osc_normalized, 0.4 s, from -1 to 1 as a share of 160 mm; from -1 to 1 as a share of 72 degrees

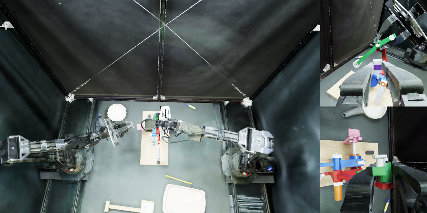R 193 18 251, 47 50 -73, 85 -1 53, 20. L 149 143 264, 43 -90 2, -88 -42 23, 13. Camera -218 11 1249, 43 -1 -90, 2 -100 2

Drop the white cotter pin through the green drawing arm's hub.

[-0.008, -0.011, 0.006, 0.002, 0.002, 0.001, 1.00, 0.000, 0.000, 0.000, 0.000, 0.000, 0.000, 1.00]
